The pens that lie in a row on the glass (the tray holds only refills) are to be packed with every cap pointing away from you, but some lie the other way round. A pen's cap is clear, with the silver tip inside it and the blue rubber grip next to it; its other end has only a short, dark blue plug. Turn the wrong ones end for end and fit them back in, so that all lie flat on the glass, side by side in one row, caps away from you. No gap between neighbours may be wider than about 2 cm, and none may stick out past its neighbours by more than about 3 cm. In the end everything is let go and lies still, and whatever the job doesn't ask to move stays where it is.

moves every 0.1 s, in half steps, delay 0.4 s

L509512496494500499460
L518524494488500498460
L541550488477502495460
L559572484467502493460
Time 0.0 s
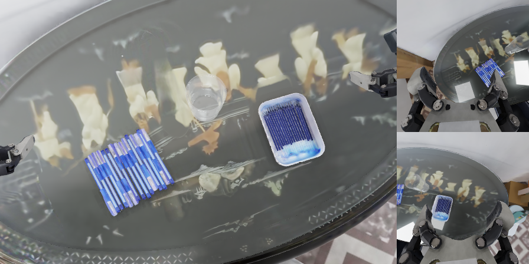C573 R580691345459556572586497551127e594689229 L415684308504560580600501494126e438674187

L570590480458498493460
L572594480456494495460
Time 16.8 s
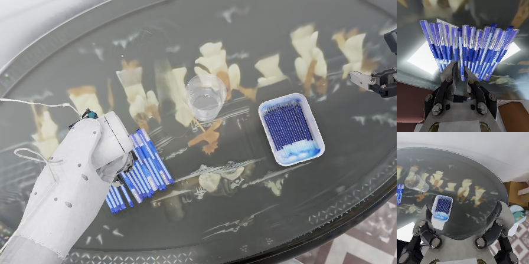C573 R580691345459556572586497551127e594689229 L456754302500600501583500556010e433665230

L500508498
L500504498e511508494
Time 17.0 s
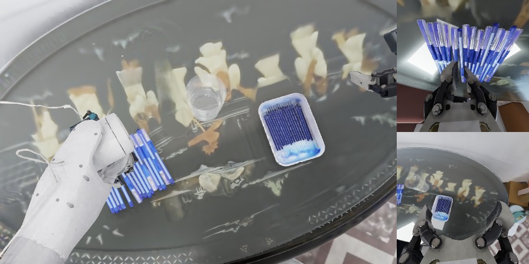C573 R580691345459556572586497551127e594689229 L456755302499600501583500556010e433665230

L502500498498500498490e511508494
L507500497499500496490
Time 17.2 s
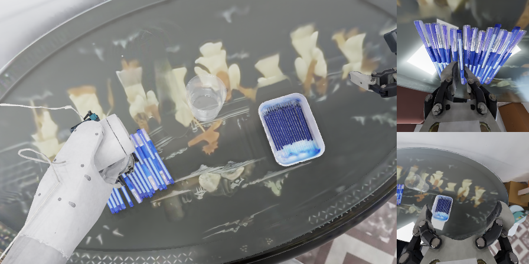C573 R580691345459556572586497551127e594689229 L456757302499600501583500556010e434666230

L502492500500500500493
L500484500500500500493
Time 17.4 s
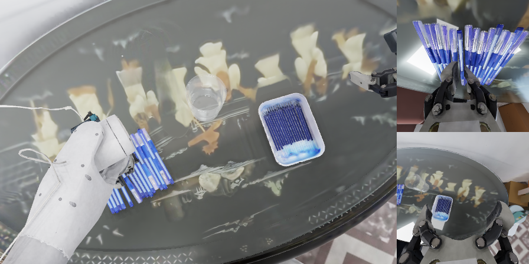C573 R580691345459556572586497551127e594689229 L456758302499600501583500556010e435666230

L500478500500500500493
L500476502
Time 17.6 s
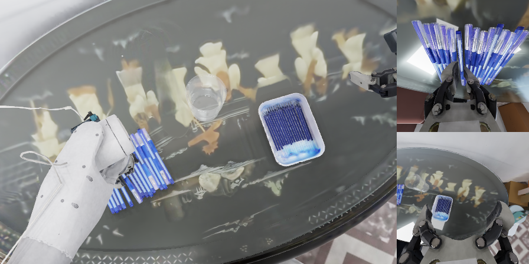C573 R580691345459556572586497551127e594689229 L456758302500600500583500555008e436667230

L502478502
L499486504
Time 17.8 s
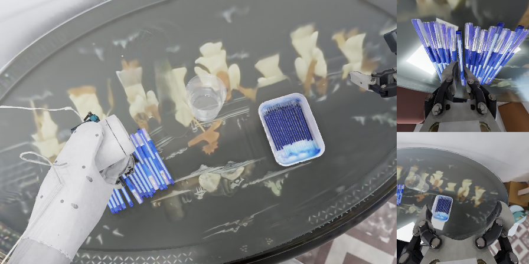C573 R580691345459556572586497551127e594689229 L456757302500600500583500556008e436667229

L499494504
hold
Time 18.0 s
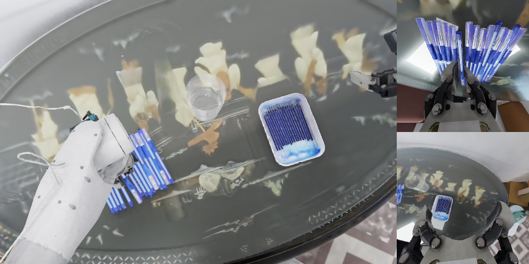C573 R580691345459556572586497551127e594689229 L456755302500600500583500556008e434666229

hold
L500492502500520500493
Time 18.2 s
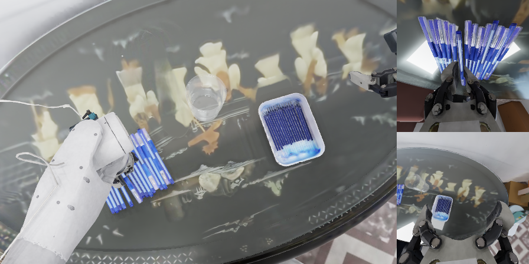C573 R580691345459556572586497551127e594689229 L456753302500600500583500556008e434666229

L500486502500538500493
L498490502500574500493
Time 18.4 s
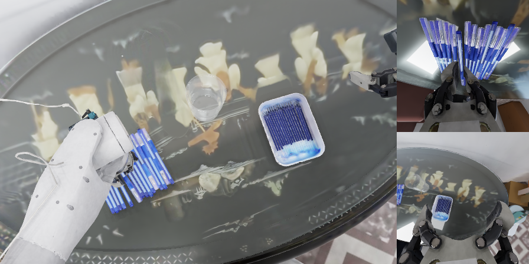C573 R580691345459556572586497551127e594689229 L456753302500600500583500556008e433666229

L496496501500602500493
L494498501502614502493
L492498500502616502493
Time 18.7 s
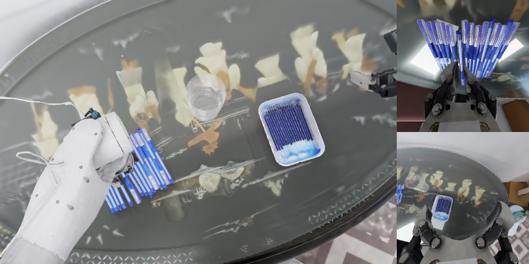C573 R580691345459556572586497551127e594689229 L457752302500600500588500548008e432665230

L494498501502616502493
L493498503502616502493
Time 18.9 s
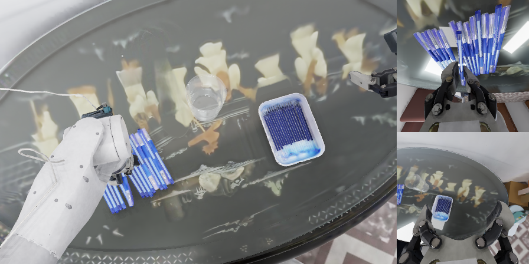C573 R580691345459556572586497551127e594689229 L458752302501600500598499519008e430663231

L495498503500618502493
L496498501499618504493
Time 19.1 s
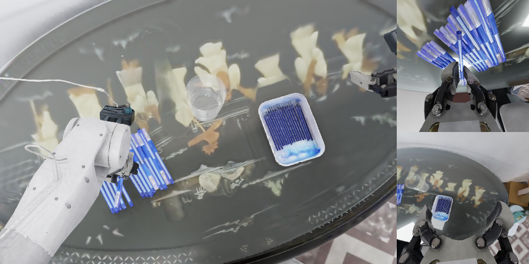C573 R580691345459556572586497551127e594689229 L458752302501600500597499477008e428660233

L491498502501616504493
L492498500500616502493
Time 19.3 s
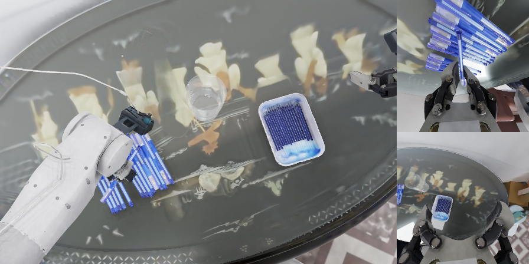C573 R580691345459556572586497551127e594689229 L458752302502600500579499439008e426657235

L494498499500616502493
L493498496500618502493
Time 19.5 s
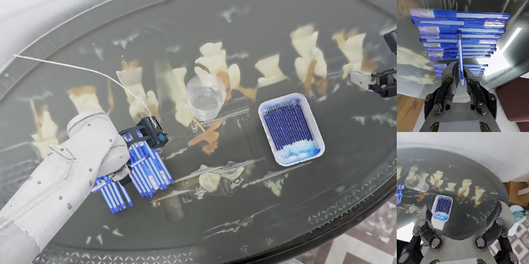C573 R580691345459556572586497551127e594689229 L459751302501600500546499411008e424654237

L489498496499618504493e505404571
L487498493499624506493e519402574
